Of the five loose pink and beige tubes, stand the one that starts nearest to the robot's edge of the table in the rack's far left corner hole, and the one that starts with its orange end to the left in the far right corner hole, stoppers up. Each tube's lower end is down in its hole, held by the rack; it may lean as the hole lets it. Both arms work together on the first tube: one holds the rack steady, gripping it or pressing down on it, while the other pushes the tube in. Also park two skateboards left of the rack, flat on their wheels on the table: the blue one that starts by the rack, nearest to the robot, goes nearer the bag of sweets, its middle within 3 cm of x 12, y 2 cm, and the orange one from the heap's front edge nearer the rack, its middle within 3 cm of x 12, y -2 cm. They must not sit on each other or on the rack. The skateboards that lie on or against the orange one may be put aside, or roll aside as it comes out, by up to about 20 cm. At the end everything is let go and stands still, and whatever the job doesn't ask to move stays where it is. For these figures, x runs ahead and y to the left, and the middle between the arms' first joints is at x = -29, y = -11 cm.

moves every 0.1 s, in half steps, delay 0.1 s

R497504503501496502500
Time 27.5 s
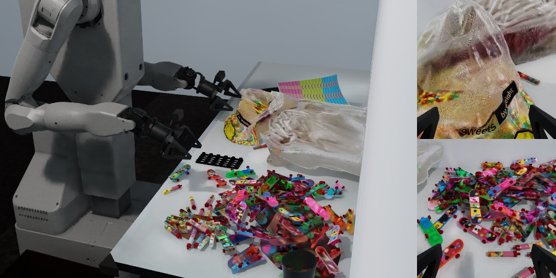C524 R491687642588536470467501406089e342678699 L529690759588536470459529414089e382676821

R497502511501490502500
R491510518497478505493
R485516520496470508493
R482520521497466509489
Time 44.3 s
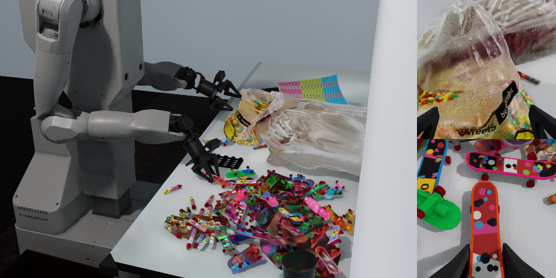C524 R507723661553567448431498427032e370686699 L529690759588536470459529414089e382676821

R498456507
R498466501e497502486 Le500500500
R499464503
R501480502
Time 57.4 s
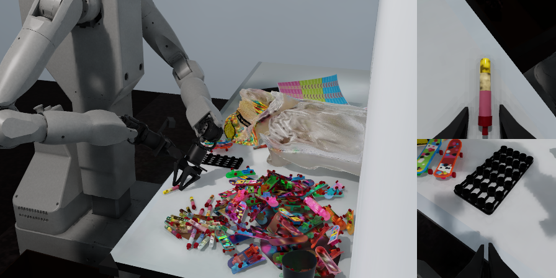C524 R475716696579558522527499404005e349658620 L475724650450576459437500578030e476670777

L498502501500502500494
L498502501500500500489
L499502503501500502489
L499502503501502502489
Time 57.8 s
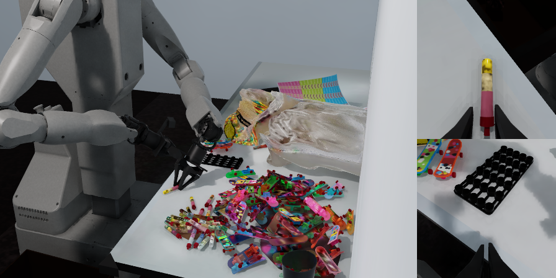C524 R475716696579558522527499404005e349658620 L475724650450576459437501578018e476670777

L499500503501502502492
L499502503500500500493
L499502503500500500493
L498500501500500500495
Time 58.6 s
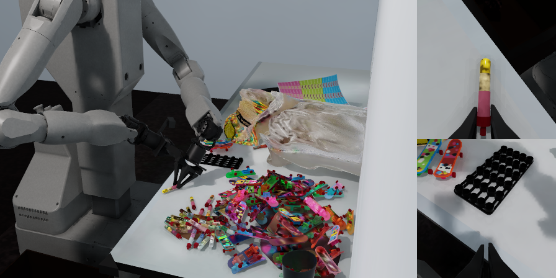C524 R475716696579558522527499404005e349658620 L473722651449577461438499578013e476670777

L514464491
L516492497
L510500499
L508500499
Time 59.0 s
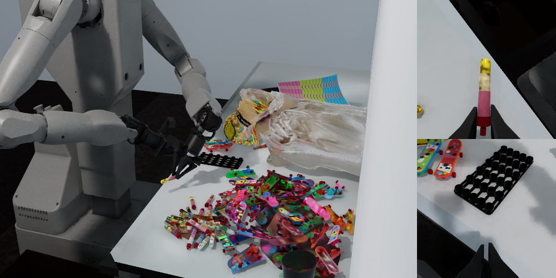C524 R475716696579558522527499404005e349658620 L473715650449576460438500579013e478669778

L508498497
L506496498
L504498499
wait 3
L505492503499504496500
L508488506497508492500
L519474513496516482500
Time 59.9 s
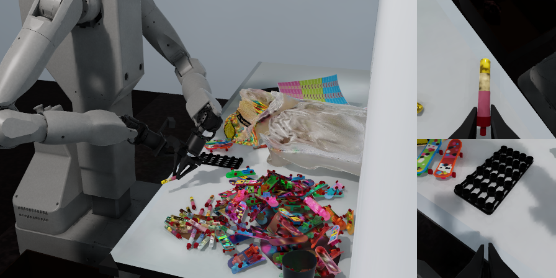C524 R475716696579558522527499404005e349658620 L474715650450577460439501579013e479668778

L525464517496522474500
L532456519494526470500
L536454520492526471500
L537460523492526471500
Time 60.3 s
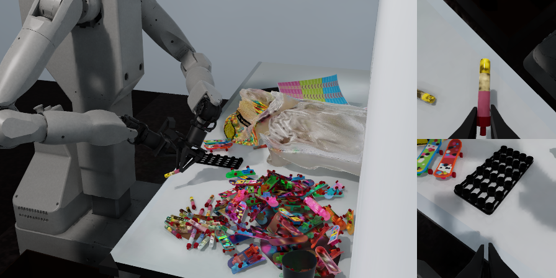C524 R475716696579558522527499404005e349658620 L478709654458583464453513587013e485664781

L539464527494526468500
L541474535494526470500
L546478535494526470500
L552482537494526470500
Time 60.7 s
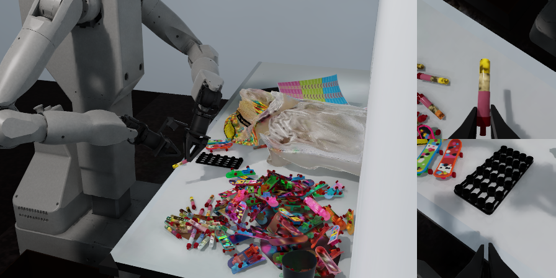C524 R475716696579558522527499404005e349658620 L485703659469589466473526593013e493657785

L553484539494526468500
L551482538494526470500
L551482538494524470500
L551482538494524470500
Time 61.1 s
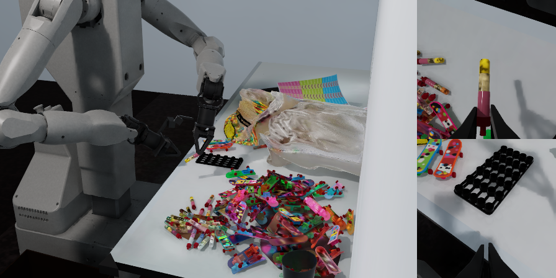C524 R475716696579558522527499404005e349658620 L494700666482593467496533594013e499651792

L551482538494526470500
L549484541494526470500
L549486541494526468500
L546490544494526470500
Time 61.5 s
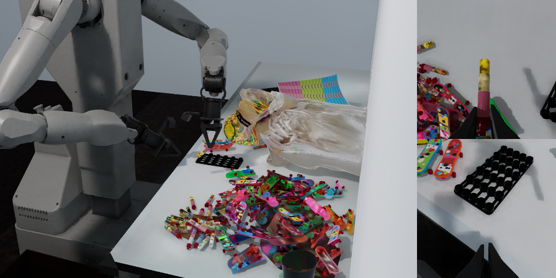C524 R475716696579558522527499404005e349658620 L502698672493594465517535592013e502645799

L542496545494526470500
L542500545494524470500
L540502546494524470500
R516500503499498503500 L539502546496526470500
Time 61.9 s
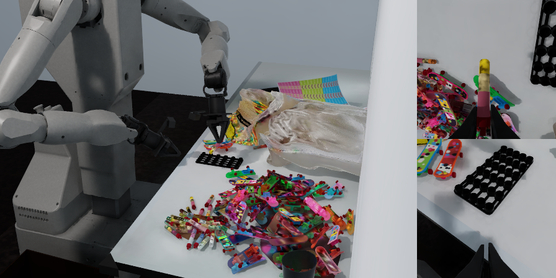C524 R475716696579558522527499404005e349658620 L512697681508591460544533584013e504640811

R528502508 L539500546496526470500
R553500514499498503500 L540500546495526472500e490482558
R568502522499500504500 L543500547495524472500e488484559
R578502525499500504500 L540506550497524472500
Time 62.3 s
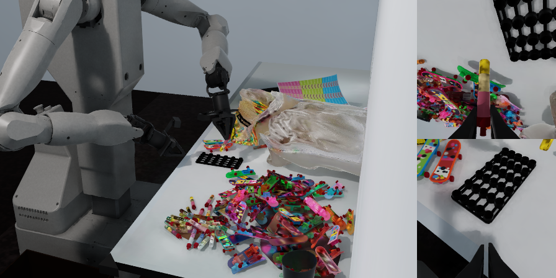C524 R481717697577560522529498404005e353661622 L519697688519586453565525572013e503635822

R578500527501498504500 L537506549496524470500
R566506522501498504500 L535506549495524472500
R556510515499500504500 L540498544495524472500
R531508511 L529496530498514482500
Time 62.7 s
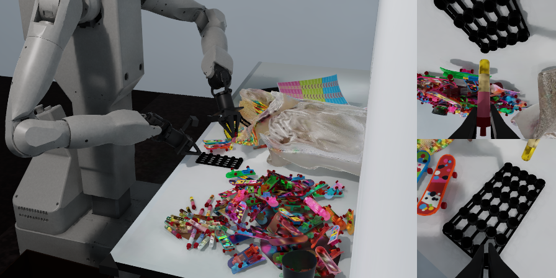C524 R495718701575562522529499404005e363669628 L525699697526580446581513557013e501632832

R511514509 L524504522497508486500e487502523
R497520505 L515514514496510489500e483512518
R496520501 L507522515497508491500
R497514499 L503532516
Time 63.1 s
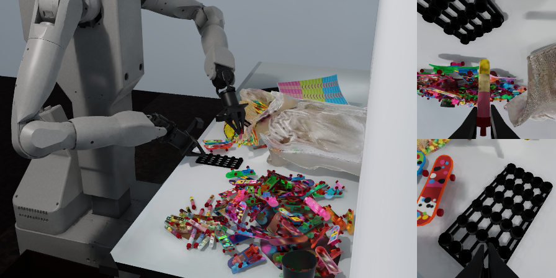C524 R497720702574563523529499404005e367671631 L530698700530575441587505550013e499630837

R496510501 L503526509
R496510501 L503518501
R494510502 L501514497
R494512500 L499514496e491518497
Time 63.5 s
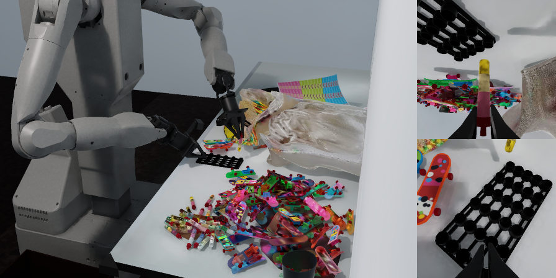C524 R497721702575562523529500404005e367671631 L531703703530575442586504550013e498631838

R492514501 L499514496e489520497
R489516499 L493520498
R490514501 L494516500
R490514501 L497506499
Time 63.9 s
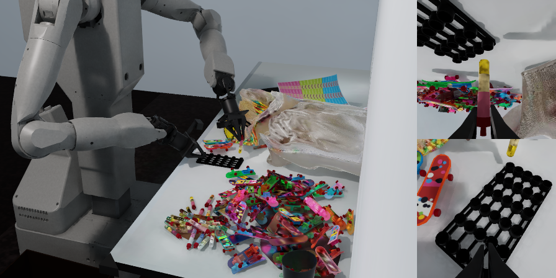C524 R498721702576561523529500404005e366671631 L531705703531575441586504550013e497633837

R492514501
R490514501
R490514501
R492512501
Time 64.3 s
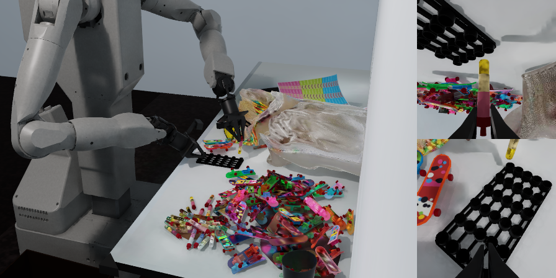C524 R498721702576561523529499404005e366671631 L531706703530575441586504550013e496634837

R492512501
R494512500
R492512501
R494510500 L503500501
R494510500 L503500503
R492510501 L503506503
R494512500 L503512503
R494510500 L503514503
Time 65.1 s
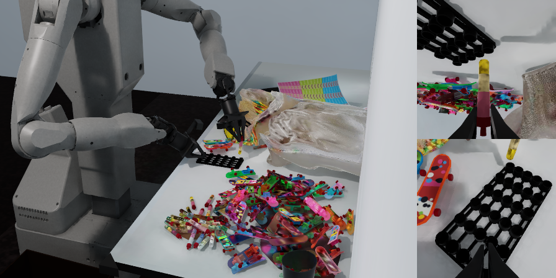C524 R498721702576561523529499404005e366671631 L531706703530575441587504550013e496634837

R492510501 L498514501
R494510500 L497514499
R494510500 L497512499
R494510500 L501512497
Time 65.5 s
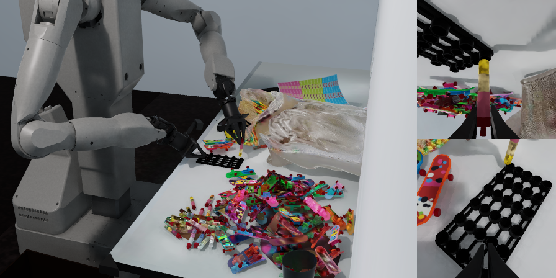C524 R497721702576561523529499404005e366671631 L531709703530575441587504550013e496635837

R494510500 L503514497
R494510500 L503514495e494516494
R494510500 L500516500e491516497
R492512501 L493520504
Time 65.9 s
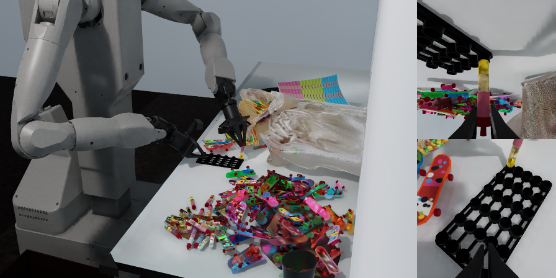C524 R498721702576561523529499404005e366671631 L532711702531574441587504550013e496636836

R494510500 L497516503
R494510500 L498516501
R494510500 L496516501
R494510500 L497514503
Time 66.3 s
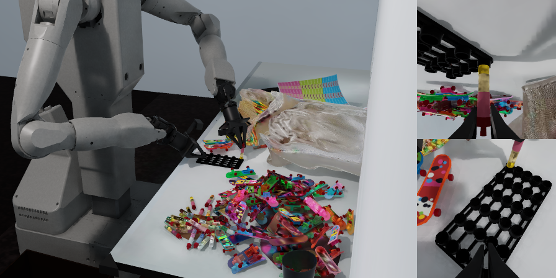C524 R498721702576561523529499404005e366671631 L532712702531574440587504550013e495638835

R494512500 L497512505
R494512500 L496512506
R494510500 L496512506
R494510500 L496512506
R494510500 L496510506
R492512501 L496510506
R494512500 L496512506
R494510500 L496510506
R492510501 L496510506503500501521
R494510500 L496510506503500501521
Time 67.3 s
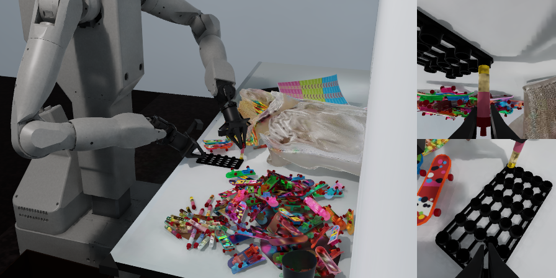C524 R498721702576561523529499404005e366671631 L532713701531574440587504550016e495638835

R494510500 L497506503503500501515
R492512501 L503492497
R494510500 L507488496
R494510500 L507490496
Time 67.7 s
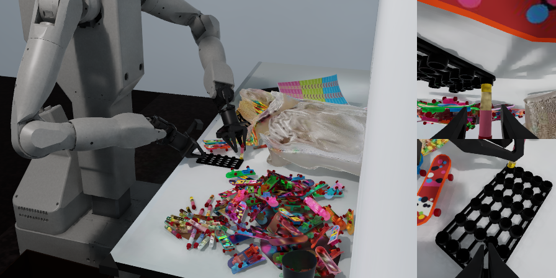C524 R498721702576561523529499404005e366671631 L530716703529576442587504550033e494638835

R494512500 L504494499
R494508500 L493482511
R496504501 L485466524
R499490503 L480448536
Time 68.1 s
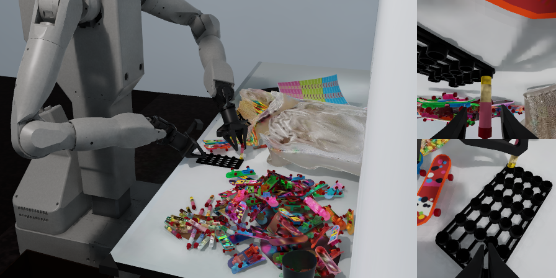C524 R498721702576561523529499404005e366671631 L530713703530575441587504549033e494637836

R501476502 L489442548
R503476501 L494458538
R509458489501496497500 L491462530
R511444477499494498500 L487462532
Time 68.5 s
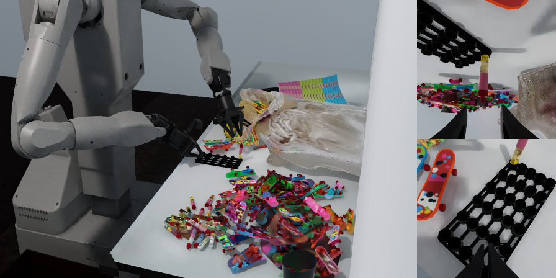C524 R496721703573565523531500405005e367670629 L527704710530575442587504550033e493632844

R515442451497486499506 L485470520492484513494
R520452428497480497506 L498488513485466526494
R516466429497482497505 L503504508487468525489
R516472423495482497509 L489514504484462535489
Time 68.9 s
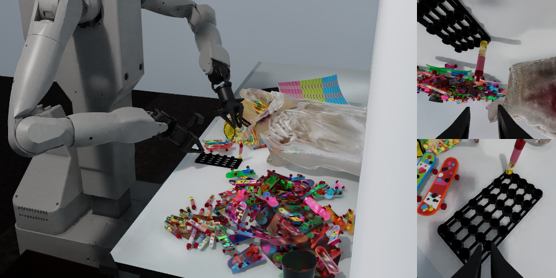C524 R496714698569566531541501409009e368665621 L528697712532574441579513559027e491630848

R514472428497478499509 L491512503479446545489
R514472428498478501506 L494510502477442546490e466542501
R518474416494480500509 L492510501477444546492e464542499
R521472417496478499509 L484516501477442550500
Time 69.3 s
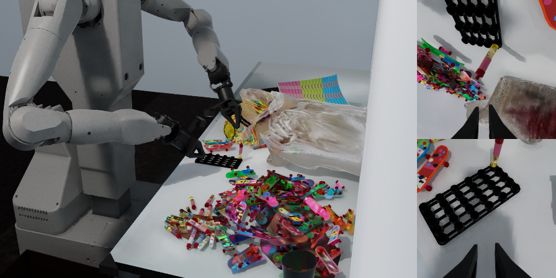C524 R496711684562568540554501416017e370654608 L528697713531575441549540577010e487635849

R521470423495478497505 L484516503478446547500
R520476420495478497505 L487514500477444546500
R514484422495476497505 L492510501476440548500
R515486425495478497500 L492508501477444546500
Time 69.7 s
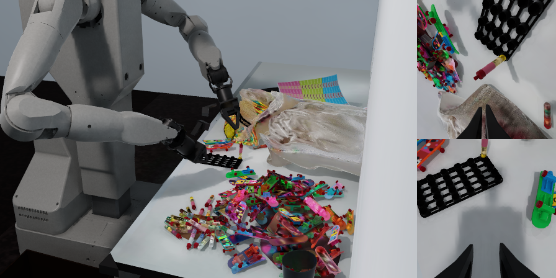C524 R497709668551570550568502427027e374642599 L527698713531575441491564577004e480643848

R516490423493478498500 L487512500477446546500
R519494424493476498500 L488512502476442548500
R520496426493478498500 L487512500477444546500
R520496428495478497500 L487512498477444546500e446556482
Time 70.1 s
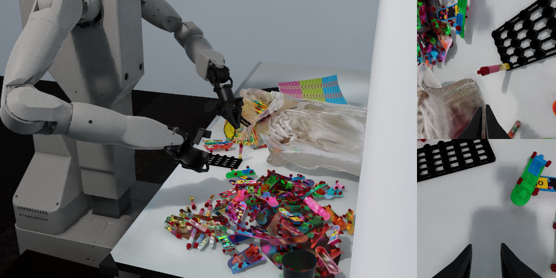C524 R498710654541573555580501439029e376636594 L528698713532575442443564551004e474650847

R516498429495476497500 L486512496476442548500e435564475
R518500429495478497500 L486512496474442549500
R518500429495478497500 L479516494476446548500
R518502429495476497500 L480516496477448546500
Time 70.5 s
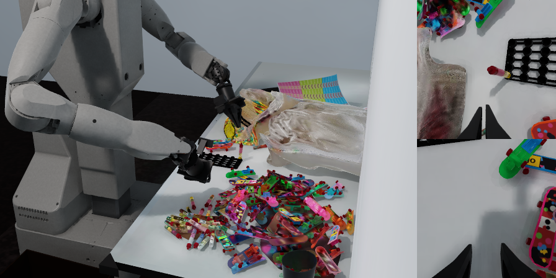C524 R498712642531575558587501451029e380634593 L529697713533575442415550517004e465659843

R518502441495480497500 L481514494482460535500
R522510463497486497500 L464522493484472522500
R515520476499486496500 L445528493486480515500
R513520494501490496500 L425540496484478516500
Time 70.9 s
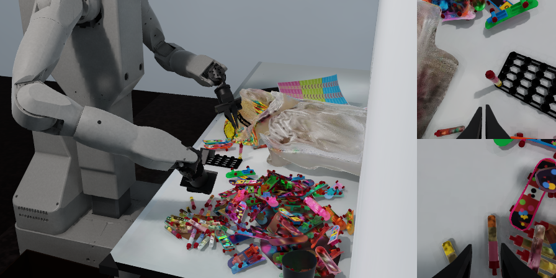C524 R499716628522577559593501464029e385634592 L526698713533573441406529482004e451670836

R511516503 L420542495482474515500e367546473
R509504508 L415542492478472516500e349542466
R509496508 L413542493476470516500e344536463
R511492507 L434530497484478514500e384522473
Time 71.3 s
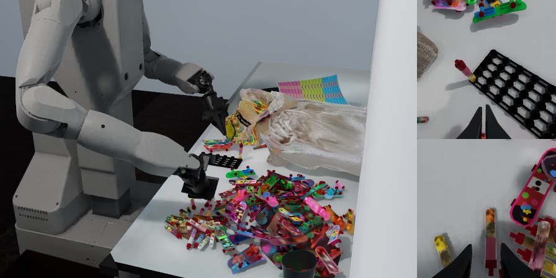C524 R499719627521577560594501466029e387636594 L516704712537571439407520468004e434676834

R508492506 L435530496485480513500e392514473
R508492504 L446524495485482511500
R505496503 L454520494486484509500
R503498501 L465516497492488507500
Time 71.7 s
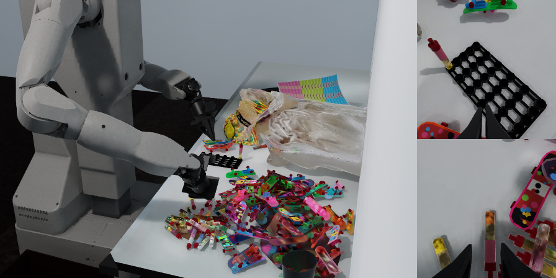C524 R500719627521577560594500467029e388636594 L505709712541566437413509452004e412679828

L472512497493492504500
L480508498493492504500
L485506501495492504500
L481506500495494504500
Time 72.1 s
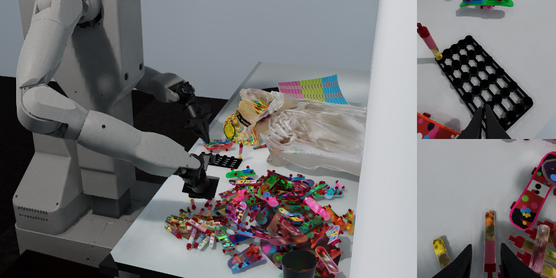C524 R500719627521577560594500467029e388636594 L501712712543565437416504447004e403680825

L482506497494494502500
L483506499495494504500
L485506499497494503500
L489504499
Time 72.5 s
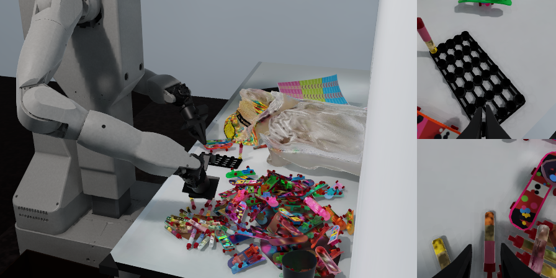C524 R500719627521577560594500467029e388636594 L497713711544564437418501443004e398679824

L496500499
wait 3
R503502503
R504506507
R506508511
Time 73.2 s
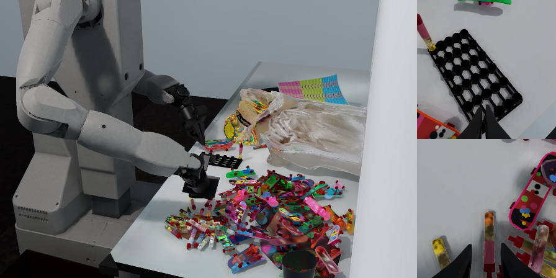C524 R500719628521577560594500467029e388636594 L497713711544564437418500442004e397679823

R506510511
R504514507
R503512503
R501512504
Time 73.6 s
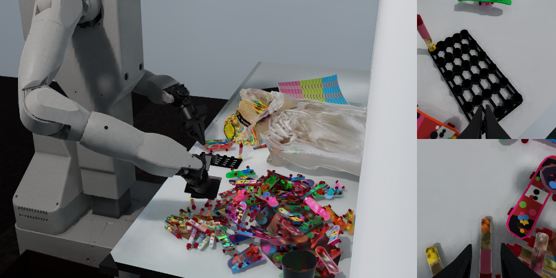C524 R502721629522577560594499467029e389638595 L497713711544564437418500442004e397679823

R499514503
R498514501
R498514501
R496518501
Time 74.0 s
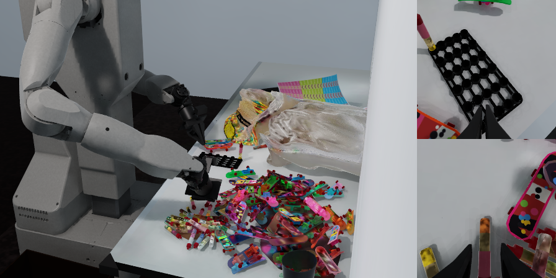C524 R502722629522577560594499467029e390639596 L497713711544564437418500442004e397679823

R496514501
R497516503
R497518503
R496516501
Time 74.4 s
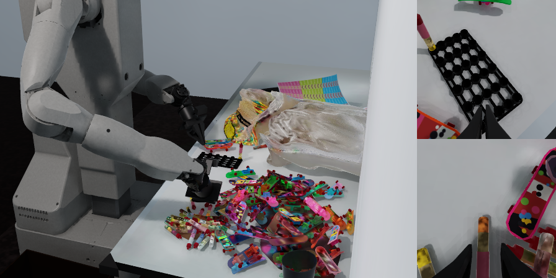C524 R502724629522577560594499467029e390639596 L497713711544564437418500442004e397679823

R495520504
R500500500500500500500
hold
hold
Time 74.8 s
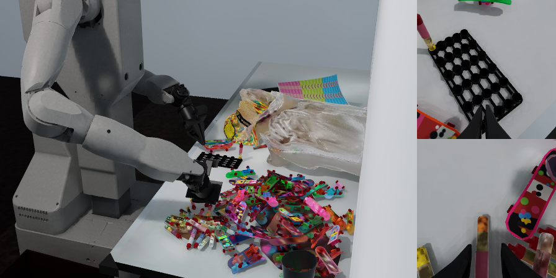C524 R502724629522576561595498468029e391640596 L497713711544564437418500442004e397679823

R497504499
R497506499500500500494
R499504498500500500494
R498504501500500500489
R498502501500500500489
R500502500500500500489
